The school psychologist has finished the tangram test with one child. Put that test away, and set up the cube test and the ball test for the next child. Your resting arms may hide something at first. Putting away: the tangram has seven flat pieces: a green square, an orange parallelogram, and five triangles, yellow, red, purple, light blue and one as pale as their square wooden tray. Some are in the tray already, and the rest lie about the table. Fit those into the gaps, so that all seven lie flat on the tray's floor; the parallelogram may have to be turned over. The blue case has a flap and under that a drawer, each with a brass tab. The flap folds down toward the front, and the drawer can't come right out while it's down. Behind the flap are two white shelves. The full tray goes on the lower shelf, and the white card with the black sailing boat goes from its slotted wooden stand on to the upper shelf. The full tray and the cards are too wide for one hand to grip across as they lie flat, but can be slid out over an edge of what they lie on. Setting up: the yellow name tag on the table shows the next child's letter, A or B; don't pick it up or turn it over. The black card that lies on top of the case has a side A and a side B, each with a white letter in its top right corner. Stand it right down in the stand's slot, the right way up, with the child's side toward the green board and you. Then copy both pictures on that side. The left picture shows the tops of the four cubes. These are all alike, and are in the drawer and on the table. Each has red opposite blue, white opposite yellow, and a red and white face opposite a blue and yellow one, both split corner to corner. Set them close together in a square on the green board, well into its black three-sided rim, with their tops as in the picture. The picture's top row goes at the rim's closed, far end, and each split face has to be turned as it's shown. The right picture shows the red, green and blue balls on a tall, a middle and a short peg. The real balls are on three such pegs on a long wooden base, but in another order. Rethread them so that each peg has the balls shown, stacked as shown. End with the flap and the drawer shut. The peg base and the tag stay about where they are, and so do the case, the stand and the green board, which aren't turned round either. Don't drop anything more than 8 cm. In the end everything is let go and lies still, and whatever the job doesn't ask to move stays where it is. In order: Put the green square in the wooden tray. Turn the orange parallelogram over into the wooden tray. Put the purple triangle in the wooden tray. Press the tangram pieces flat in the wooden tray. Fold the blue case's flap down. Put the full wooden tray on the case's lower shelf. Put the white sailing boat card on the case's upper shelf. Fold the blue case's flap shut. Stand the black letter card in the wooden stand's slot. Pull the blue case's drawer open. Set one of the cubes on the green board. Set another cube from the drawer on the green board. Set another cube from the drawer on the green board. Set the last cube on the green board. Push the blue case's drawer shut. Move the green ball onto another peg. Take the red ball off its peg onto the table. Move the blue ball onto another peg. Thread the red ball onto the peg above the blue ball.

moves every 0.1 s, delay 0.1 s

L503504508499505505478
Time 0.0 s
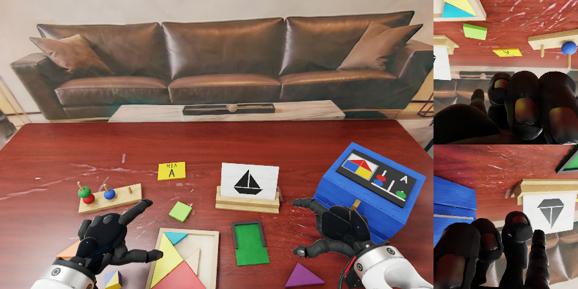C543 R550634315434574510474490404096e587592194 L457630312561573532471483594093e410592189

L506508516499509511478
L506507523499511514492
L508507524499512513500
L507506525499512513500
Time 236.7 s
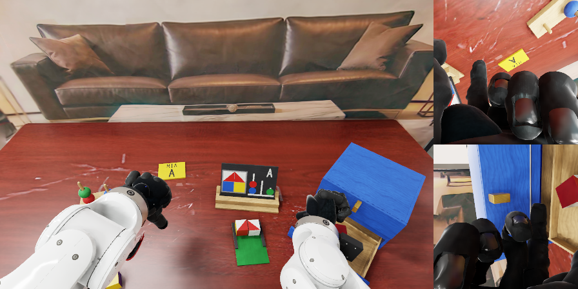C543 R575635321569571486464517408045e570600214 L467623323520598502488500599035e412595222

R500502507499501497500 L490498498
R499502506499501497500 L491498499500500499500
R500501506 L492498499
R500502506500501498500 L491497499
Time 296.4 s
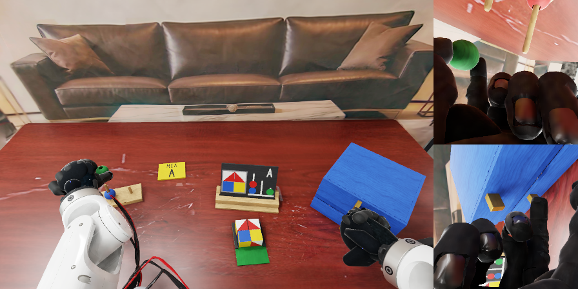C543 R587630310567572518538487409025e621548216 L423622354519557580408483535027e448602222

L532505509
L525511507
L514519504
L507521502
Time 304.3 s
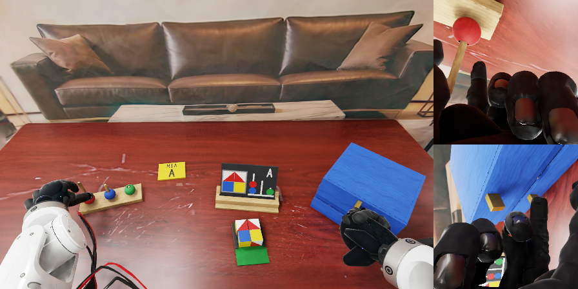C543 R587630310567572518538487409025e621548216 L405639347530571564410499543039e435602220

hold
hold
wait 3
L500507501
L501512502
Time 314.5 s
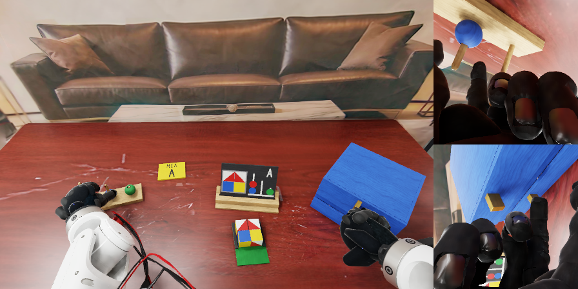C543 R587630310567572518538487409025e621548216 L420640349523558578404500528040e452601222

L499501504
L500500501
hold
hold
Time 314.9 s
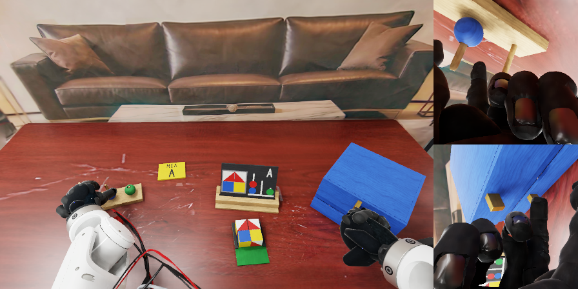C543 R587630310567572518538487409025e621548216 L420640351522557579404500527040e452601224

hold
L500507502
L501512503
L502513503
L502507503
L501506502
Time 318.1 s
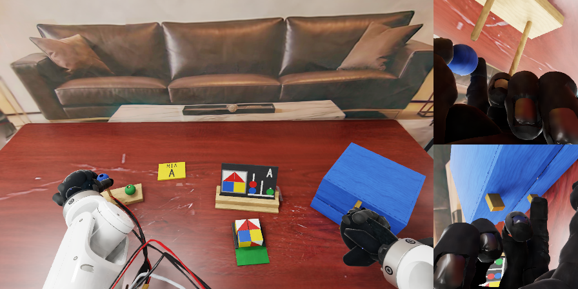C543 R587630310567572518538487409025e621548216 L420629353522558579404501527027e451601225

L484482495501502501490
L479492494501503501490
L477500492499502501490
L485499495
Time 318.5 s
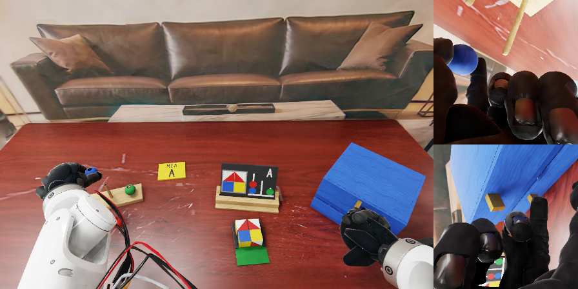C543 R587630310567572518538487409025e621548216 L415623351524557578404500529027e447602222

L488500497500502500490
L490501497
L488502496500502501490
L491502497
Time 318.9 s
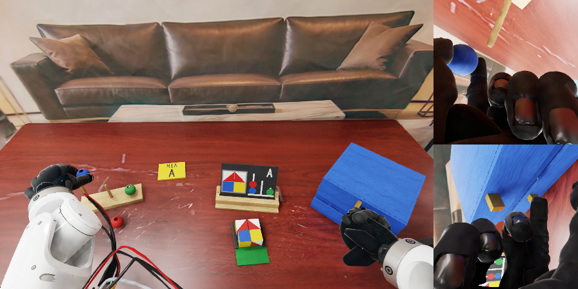C543 R587630310567572518538487409025e621548216 L411623350527557578405501532027e444602221

L490502496e498501497
L492501497500501500490
L493501497500502500490
L494501498
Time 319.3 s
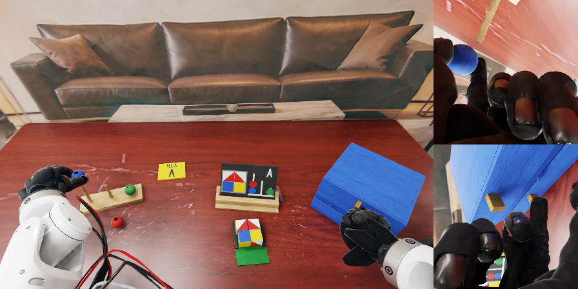C543 R587630310567572518538487409025e621548216 L408624349528557577406500534027e442602220

L495501498
L498500499
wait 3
L499503499
L500506499
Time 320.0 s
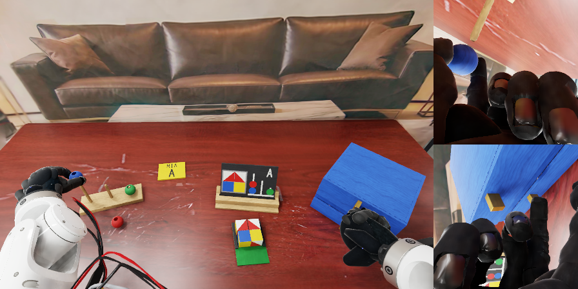C543 R587630310567572518538487409025e621548216 L406624349529557577406500535027e441602219

L500508499
L501508499
L500509499
L501508499
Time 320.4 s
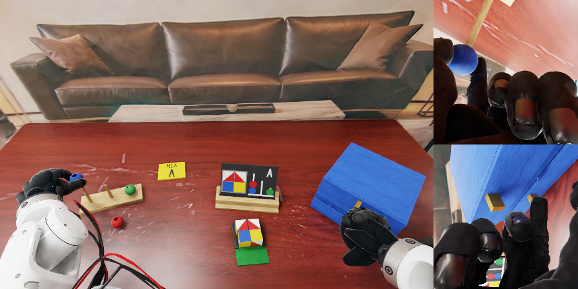C543 R587630310567572518538487409025e621548216 L406626349529557577406500535027e442602219

L501508499
L501508500
L500508500
L501508500
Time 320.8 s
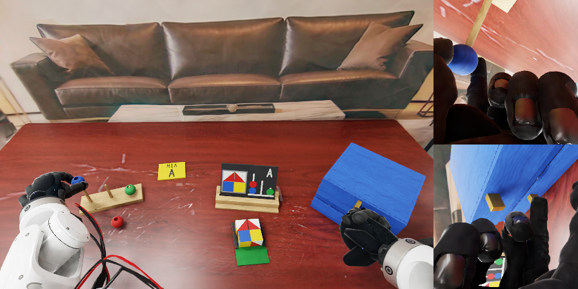C543 R587630310567572518538487409025e621548216 L406629348529557577406500535027e442602219

L501508500
L501507500
L500507501
L501507501
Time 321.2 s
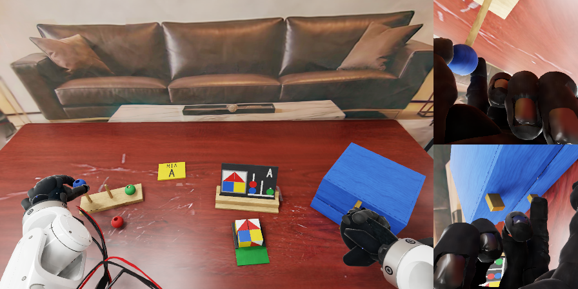C543 R587630310567572518538487409025e621548216 L406631348529557577406500535027e442602219

L501506501
L501506501
L501507501
L501507500
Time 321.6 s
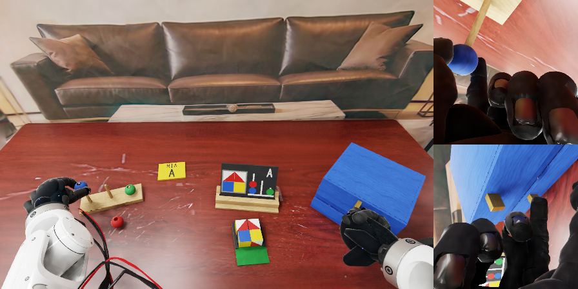C543 R587630310567572518538487409025e621548216 L406634348529557577406500535027e442602220

L501507500
L500507501
L501506501
L501506501
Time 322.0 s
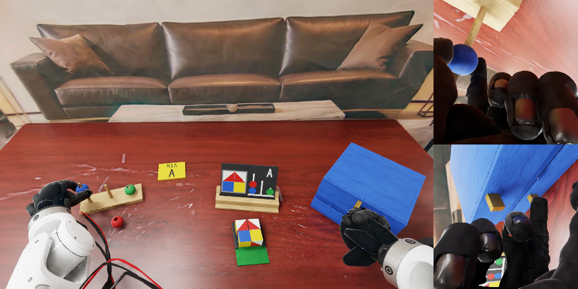C543 R587630310567572518538487409025e621548216 L406637348529557577406500535027e443602220

L501507501
L501506501
L501506501
L501506501
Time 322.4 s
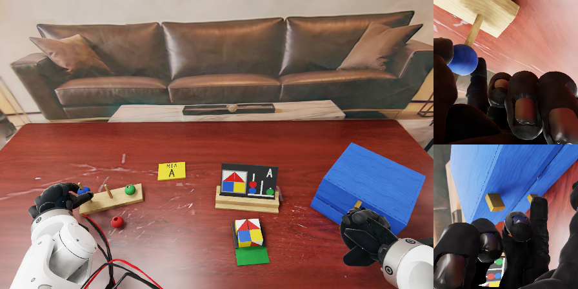C543 R587630310567572518538487409025e621548216 L406639348529557577406500535027e443602220

L501507500
L501507501
L501507501
L501506501
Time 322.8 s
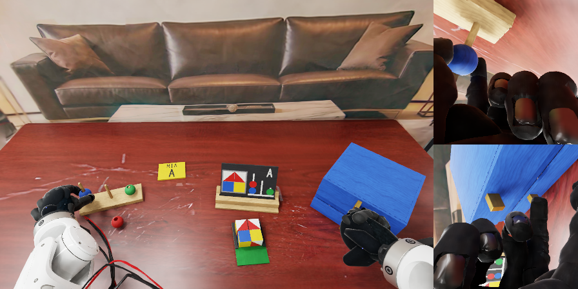C543 R587630310567572518538487409025e621548216 L406642348529557577406500535027e443602221

L501506501
L501506501
L501506501
L501506501
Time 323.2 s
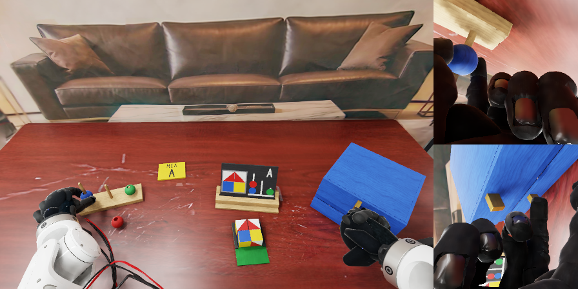C543 R587630310567572518538487409025e621548216 L406644348529557577406500535027e443602221

L501507501
L501506501
L501506501
L501507501
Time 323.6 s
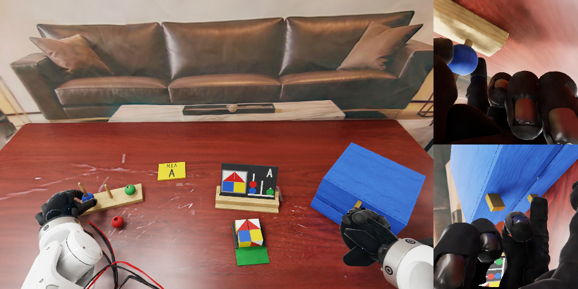C543 R587630310567572518538487409025e621548216 L406647348529557577406500535027e443602222

L501507501
L501503501
hold
hold
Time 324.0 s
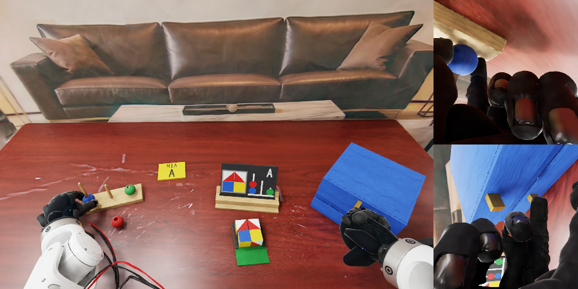C543 R587630310567572518538487409025e621548216 L406648349528557577406500535027e443602223

hold
L501501500500500500519
L501501500500500500519
L501501500500500500512
hold
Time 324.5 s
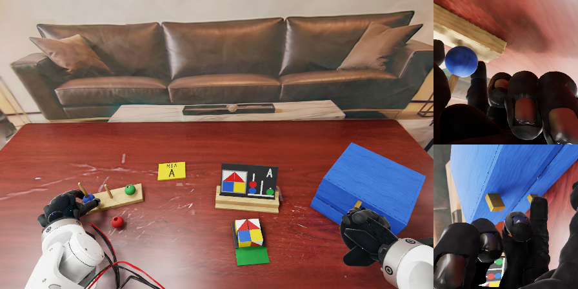C543 R587630310567572518538487409025e621548216 L406649348529557577406500535039e443602223

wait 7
L498484493
L497468485
L500475474500500501500
L505493465499501501500
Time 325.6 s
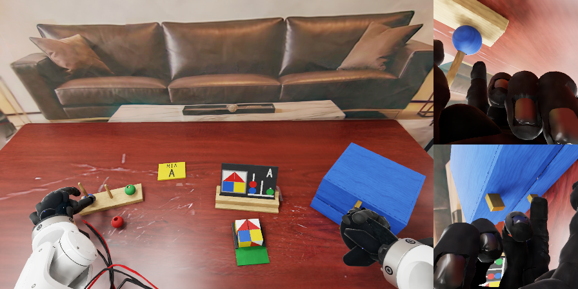C543 R587630310567572518538487409025e621548216 L406641345529557577406500535039e444603217

L509504461497501500500
L517505465496502501500
L525505471495502502500
L529506473494503502500
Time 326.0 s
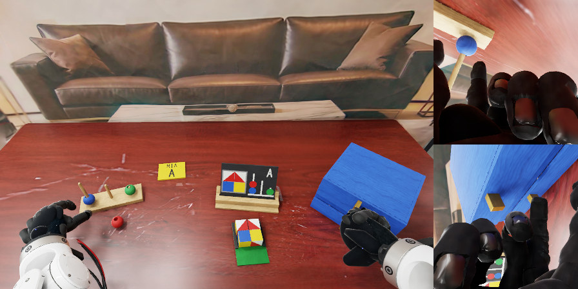C543 R587630310567572518538487409025e621548216 L410641332529560574407499537039e446603205

L519504483496502501500
L520504486496502501500
L526503485495503502500
L530504485495503502500
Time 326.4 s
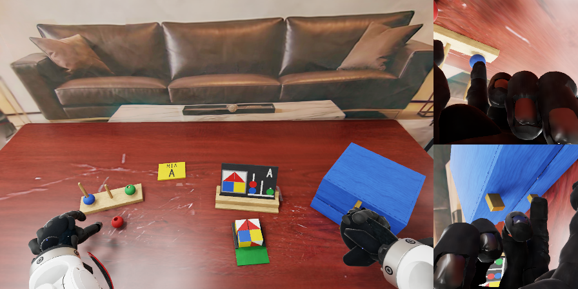C543 R587630310567572518538487409025e621548216 L420642326530566569408499540039e448602198

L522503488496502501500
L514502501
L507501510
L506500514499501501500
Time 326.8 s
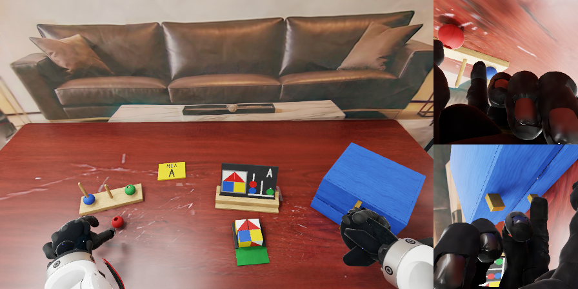C543 R587630310567572518538487409025e621548216 L427643323530569565409500542039e450602196

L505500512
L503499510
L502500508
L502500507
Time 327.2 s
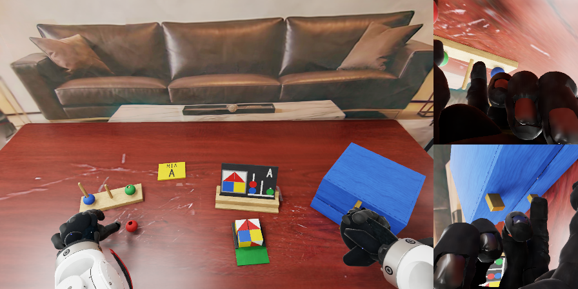C543 R587630310567572518538487409025e621548216 L429643328530570565410500543039e450602200

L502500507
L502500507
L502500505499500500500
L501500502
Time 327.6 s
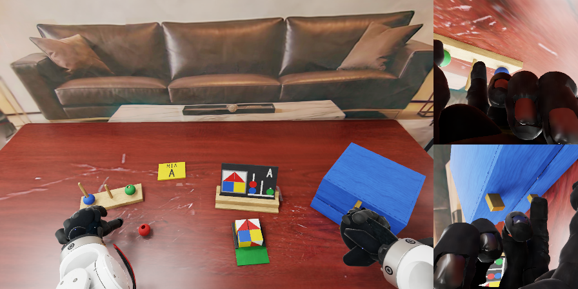C543 R587630310567572518538487409025e621548216 L430643330530570564410500543039e450603203

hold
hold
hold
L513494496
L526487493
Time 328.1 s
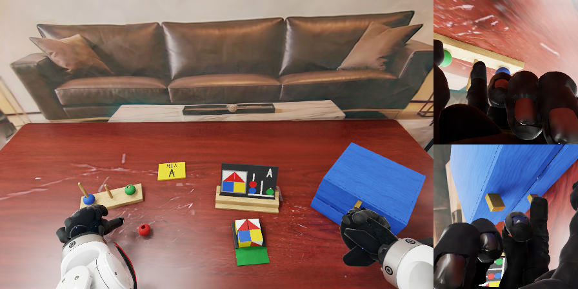C543 R587630310567572518538487409025e621548216 L430643331530571564410500543039e451603203

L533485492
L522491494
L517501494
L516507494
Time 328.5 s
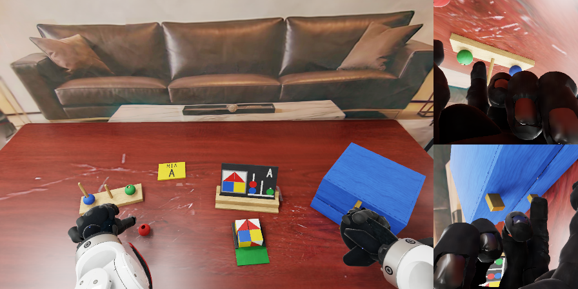C543 R587630310567572518538487409025e621548216 L440639328530570564410499543039e454602201

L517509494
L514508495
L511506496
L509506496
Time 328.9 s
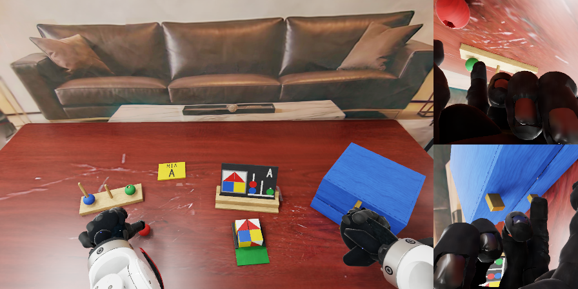C543 R587630310567572518538487409025e621548216 L445641327530570564410500543039e457601199

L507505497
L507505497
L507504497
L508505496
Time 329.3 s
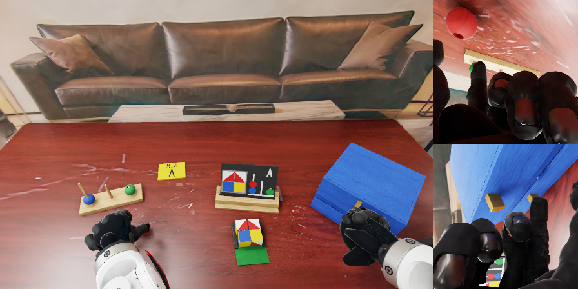C543 R587630310567572518538487409025e621548216 L448642326530570564410499543039e459601199

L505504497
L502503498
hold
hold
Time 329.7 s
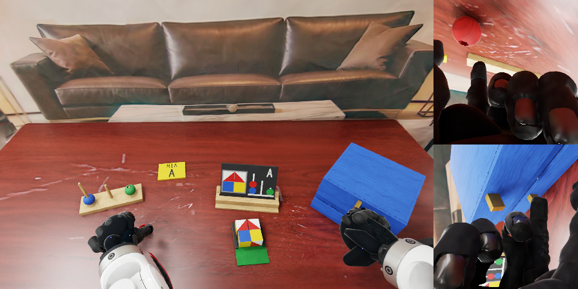C543 R587630310567572518538487409025e621548216 L450643325530571564410500543039e459601199

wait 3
L501506501
L501512502
L502513502
L501506502
L501504503
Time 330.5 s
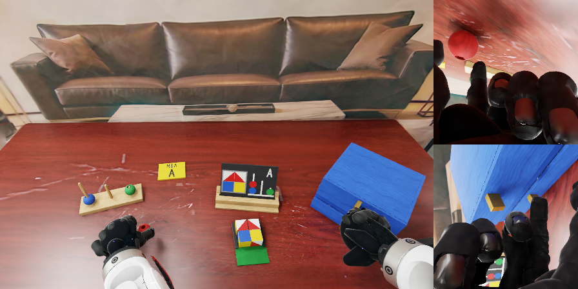C543 R587630310567572518538487409025e621548216 L450648325530571564410500543039e460601200

L501505503e494502504
L501506503e493502504
L500506503
L500505503
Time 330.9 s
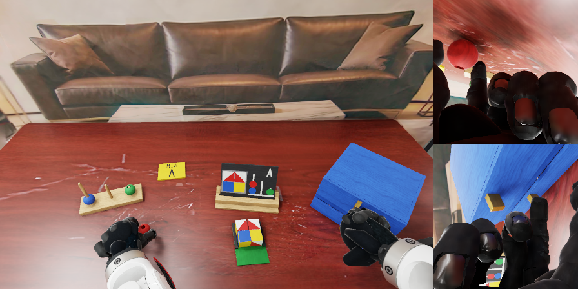C543 R587630310567572518538487409025e621548216 L451650326530571564410500543039e459601201

L500505502
L500502502
hold
L501498502
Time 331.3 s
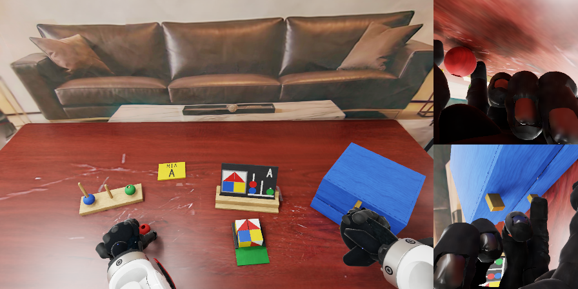C543 R587630310567572518538487409025e621548216 L450652326530571564410500543039e459601201

L500498502
hold
hold
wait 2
L500500500500500500469
